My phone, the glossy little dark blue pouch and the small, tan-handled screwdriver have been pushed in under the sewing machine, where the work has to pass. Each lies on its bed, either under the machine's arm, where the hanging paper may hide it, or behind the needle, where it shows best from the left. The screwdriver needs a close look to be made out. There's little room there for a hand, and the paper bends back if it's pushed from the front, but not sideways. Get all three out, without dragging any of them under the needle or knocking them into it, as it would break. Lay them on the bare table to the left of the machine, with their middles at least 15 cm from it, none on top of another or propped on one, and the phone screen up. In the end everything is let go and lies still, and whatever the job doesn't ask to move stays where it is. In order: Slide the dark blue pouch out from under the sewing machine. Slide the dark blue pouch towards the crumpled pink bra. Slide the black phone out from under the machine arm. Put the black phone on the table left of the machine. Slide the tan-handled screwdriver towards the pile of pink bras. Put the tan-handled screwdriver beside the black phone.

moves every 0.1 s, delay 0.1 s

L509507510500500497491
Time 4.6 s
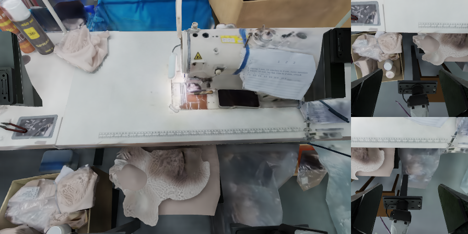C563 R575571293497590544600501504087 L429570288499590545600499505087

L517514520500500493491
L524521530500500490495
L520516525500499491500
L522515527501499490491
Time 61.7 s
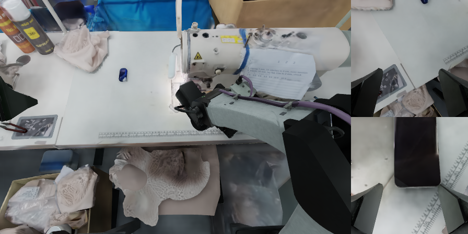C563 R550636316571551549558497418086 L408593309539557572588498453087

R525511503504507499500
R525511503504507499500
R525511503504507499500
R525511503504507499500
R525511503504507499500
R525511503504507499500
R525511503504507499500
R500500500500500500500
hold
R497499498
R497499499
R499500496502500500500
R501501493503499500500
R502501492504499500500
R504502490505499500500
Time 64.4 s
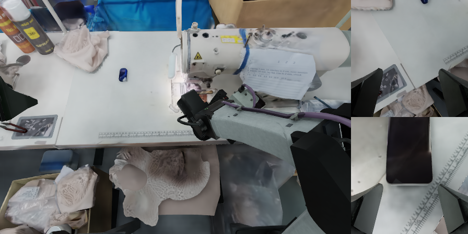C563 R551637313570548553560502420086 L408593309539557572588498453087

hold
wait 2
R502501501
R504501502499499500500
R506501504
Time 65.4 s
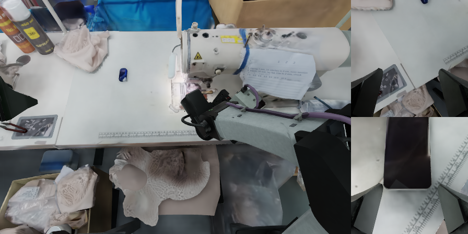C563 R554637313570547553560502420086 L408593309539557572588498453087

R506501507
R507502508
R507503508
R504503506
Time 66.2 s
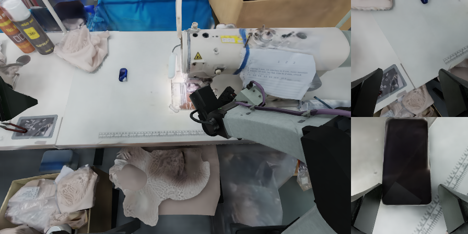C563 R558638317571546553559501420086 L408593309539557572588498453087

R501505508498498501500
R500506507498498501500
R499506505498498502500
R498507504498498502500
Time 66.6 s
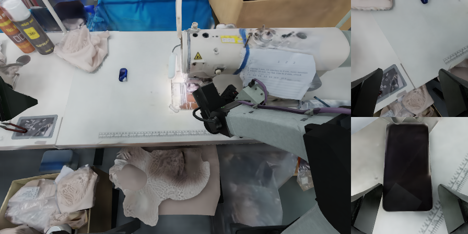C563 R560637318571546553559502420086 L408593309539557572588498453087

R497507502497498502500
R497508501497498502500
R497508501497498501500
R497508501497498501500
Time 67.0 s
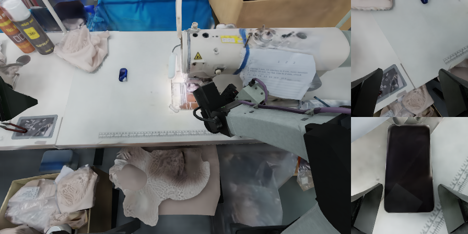C563 R560637319571546554560502420086 L408593309539557572588498453087

R498507500497498501500
R499507500497499501500
R500506499
R500505499
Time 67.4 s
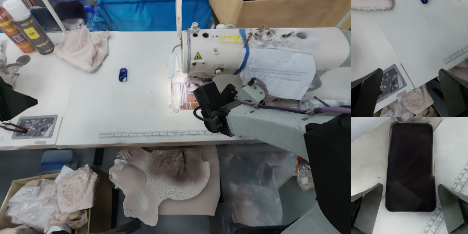C563 R559638319569547554561502421086 L408593309539557572588498453087

R500504499
R500504499
R500502500
hold
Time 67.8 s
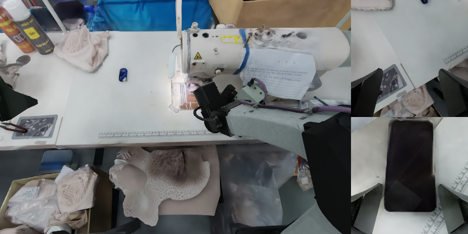C563 R559639319569548554561501421086 L408593309539557572588498453087

hold
hold
R500499501500500500460
R500499501500500500460
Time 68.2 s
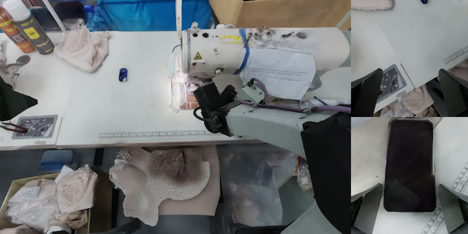C563 R559639319569548554561501421081 L408593309539557572588498453087

R499499501501500500460
R499499501501500500460
R499499501501500500460
R497496499
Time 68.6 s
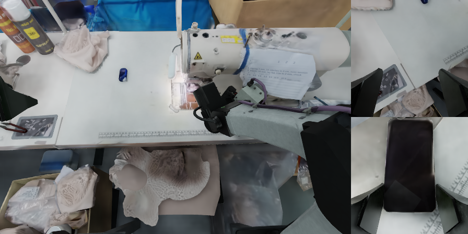C563 R559639319569548554561501421076 L408593309539557572588498453087

R494493496
R485487490501497500490
R477481483500495500490
R466477478501489500490
R459474476501484500490
R466473480503485501490
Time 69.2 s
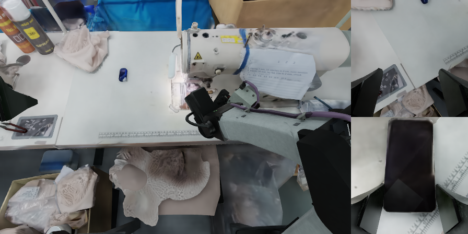C563 R552638315565549557567498426076 L408593309539557572588498453087

R470472482504485500490
R470473484504483499490
R473475487504485499490
R467476490505483500490
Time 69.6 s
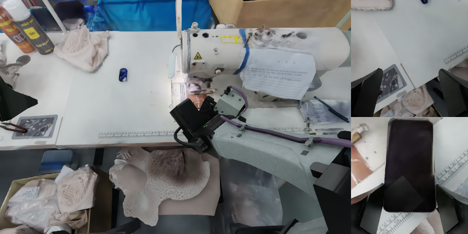C563 R540635309554551567579496439076 L408593309539557572588498453087

R462476495506482502490
R466477497507484502490
R461477500507482503490
R458476503507481504490
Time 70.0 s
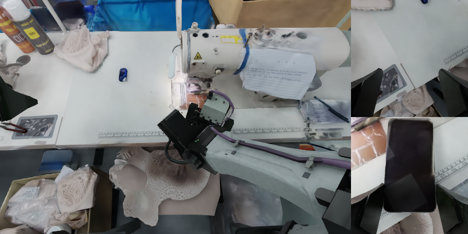C563 R530634306542551575589494454076 L408593309539557572588498453087

R461476504507483504490
R456476505508482505490
R453477506508481505490
R456478507508483505490
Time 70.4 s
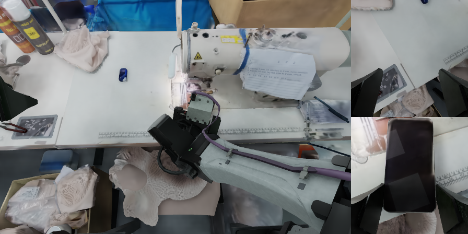C563 R519634305528552581595493471076 L408593309539557572588498453087

R452479509507482506490
R449481512507481505490
R450482512506482506490
R444480515507481507490
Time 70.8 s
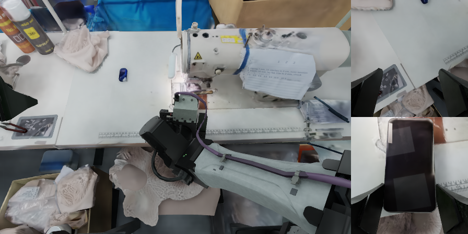C563 R509634306514552584599492488076 L408593309539557572588498453087

R440476518507479508490
R443475518508481508490
R441475519507480509490
R439474520507479509490
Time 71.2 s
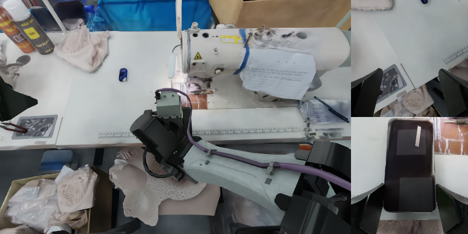C563 R498635309499554584599492506076 L408593309539557572588498453087

R441474520507480509490
R439472520508479510490
R439472521508478510490
R442472520507480510490
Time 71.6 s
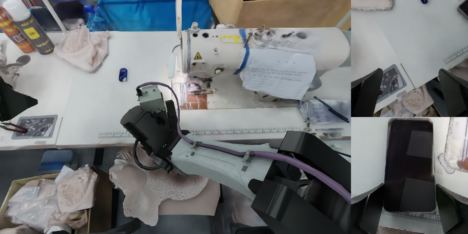C563 R485636313484556582597492524076 L408593309539557572588498453087

R440472520507479510490
R438472518507477510490
R442472516507479510490
R441472515507478510490
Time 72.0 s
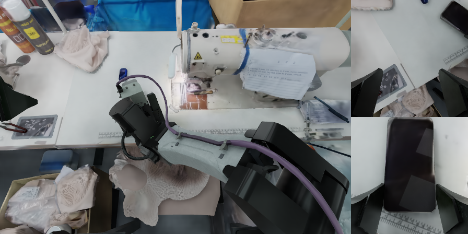C563 R471636316468556576590494542076 L408593309539557572588498453087

R440472515506477510490
R443472514506479510490
R444474514506479509490
R446477513505480508490
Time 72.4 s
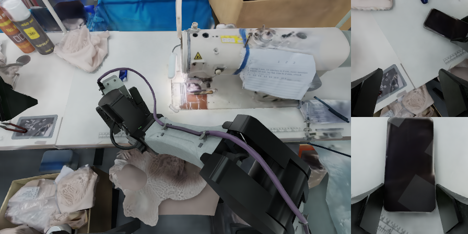C563 R457637319453556569581496559076 L408593309539557572588498453087

R447478513505481508490
R461478509505486508490
R468482507505489507490
R471485508504492507490
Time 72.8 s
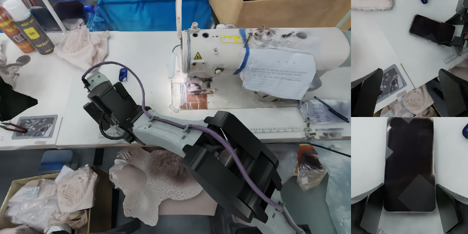C563 R447638323444555562573497569077 L408593309539557572588498453087

R469487509504493507490
R472489507504494507490
R476489505503494506490
R479490504503495505490
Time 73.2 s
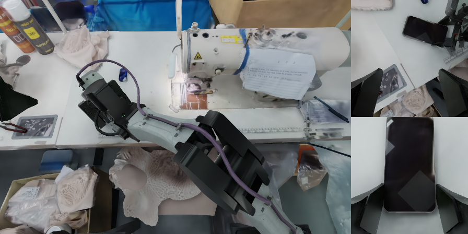C563 R441639325441553561570497571076 L408593309539557572588498453087

R482491504503495505490
R485494502503496505490
R488498501503496504490
R488500501503496504490
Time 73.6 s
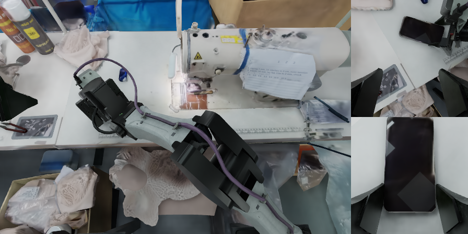C563 R439639326440552560569498572076 L408593309539557572588498453087

R489501501503496504490
R489501501503497504490
R490501501502497504490
R490501501502497504490
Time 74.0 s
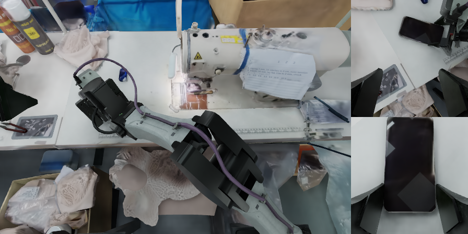C563 R439639326439552560569498572076 L408593309539557572588498453087

R490501501502497504490
R490501500502497504490
R492501500502497503490
R495501500501498502490
R497501500
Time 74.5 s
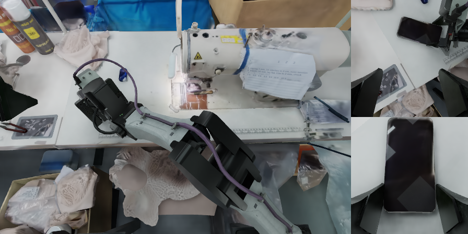C563 R437639327437549560568498573076 L408593309539557572588498453087

R498501499
hold
hold
hold
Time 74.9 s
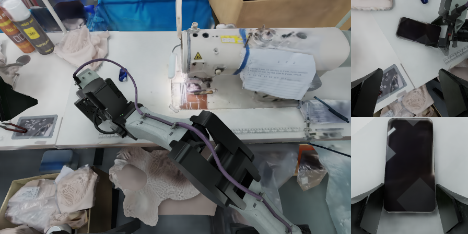C563 R437639327436548560568499573076 L408593309539557572588498453087

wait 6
R501503499
R501504499
R501504499500500500514
R501504499500500500511
R501504499500500500510
R502504498
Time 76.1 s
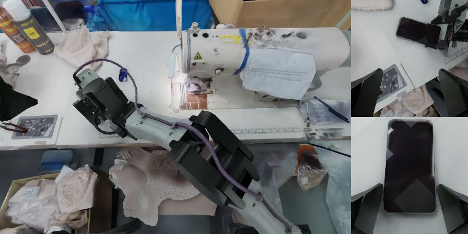C563 R436639328436548560568499574086 L408593309539557572588498453087

R502504498
R502504498
R504492496
R507479494
R509467492
R511455490
R510456491
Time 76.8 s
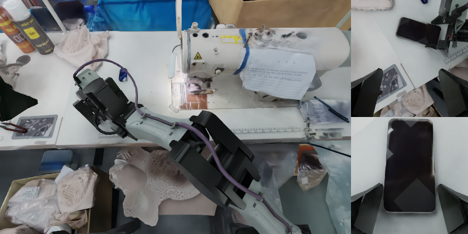C563 R437639327436549560568499574086 L408593309539557572588498453087

R506456494
R502457497502500503500
R501457499503500504500
R500456499503500504500
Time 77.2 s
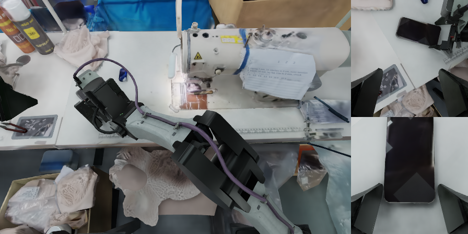C563 R439639325438553558568498574086 L408593309539557572588498453087

R500456499503500504500
R499456500504500505500
R497461501504500505500
R497472502503500504500
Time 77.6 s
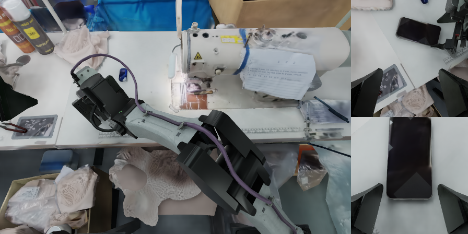C563 R439633325438552558568498574086 L408593309539557572588498453087

R498487501502500502500
R499498501
hold
hold
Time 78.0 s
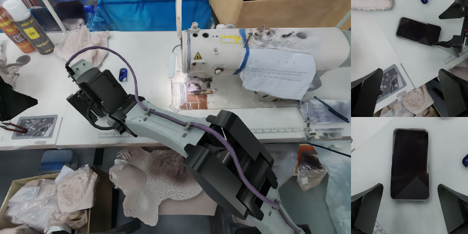C563 R439627325436549559567498574086 L408593309539557572588498453087

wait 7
R513496498502499499488
R527491495504498497488
R540485492505497496492
R530475498506498500500
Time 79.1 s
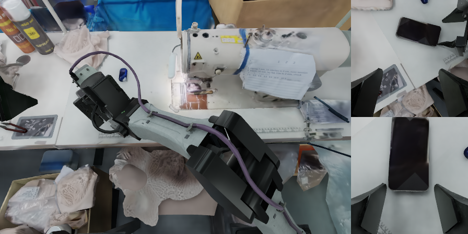C563 R444631321438554558566495575075 L408593309539557572588498453087

R528466503509497502485
R533469505511497501485
R544479502510496497491
R533482503509497498500
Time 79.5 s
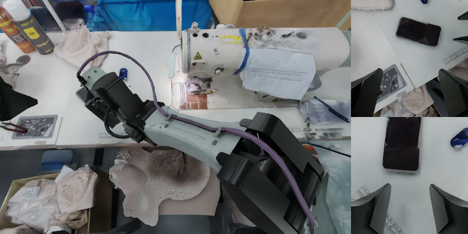C563 R454625318438553558563488577060 L408593309539557572588498453087

R532484504510495497483
R535487503512494496483
R544491501513493493490
R532489505511495496500
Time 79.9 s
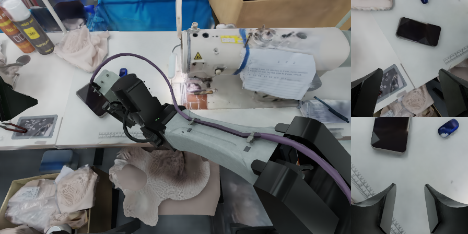C563 R465624316439554559557478579044 L408593309539557572588498453087

R530487506513494496485
R532489504514492494485
R538495501514492493490
R542494504515492492485
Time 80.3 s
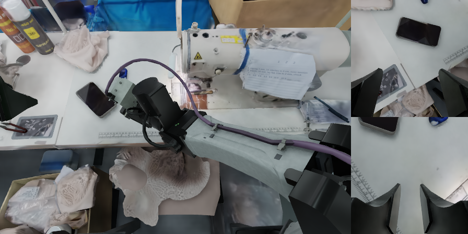C563 R476624315440554560550466580030 L408593309539557572588498453087

R542493505516491492485
R538493504516492492491
R538493504517491491492
R539494504518490490493
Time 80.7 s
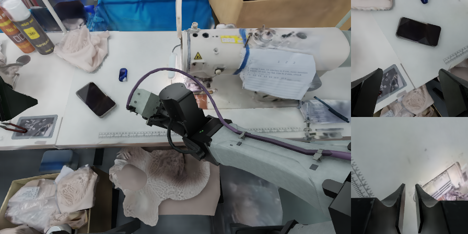C563 R490625315442553561539452579013 L408593309539557572588498453087

R535495504516491491500
R537495506516490491500
R537496506517489490500
R532496505515491492500
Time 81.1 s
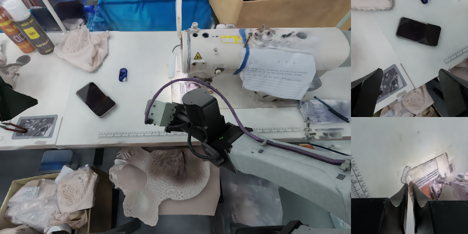C563 R503626315443553563526439575007 L408593309539557572588498453087

R532497505517490490493
R533498505518488489493
R528497504515490491500
R531498507517490490500
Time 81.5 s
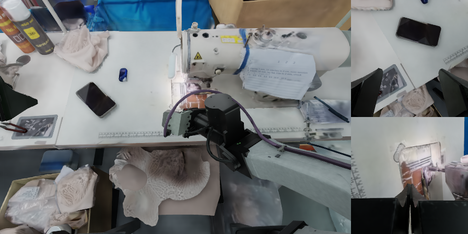C563 R514628315444552565512428569000 L408593309539557572588498453087

R530497510519488489500
R531502515520487487500
R527503520519488487500
R517504519517488489500
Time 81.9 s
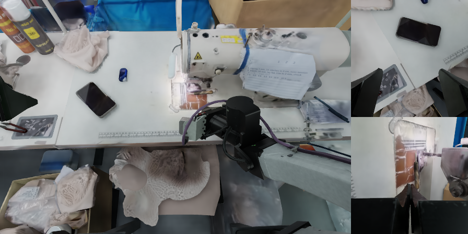C563 R525629319446550568497418557000 L408593309539557572588498453087

R508511516512489491500
R503511515509491493500
R500508515507493496500
R499503516506495497500
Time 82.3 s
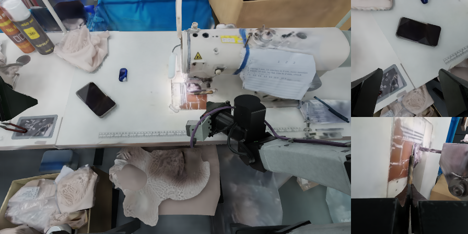C563 R529632323444549567483414548000 L408593309539557572588498453087

R500499517506497499500
R500500516505497499500
R501503514504498499500
R502505514504498499500
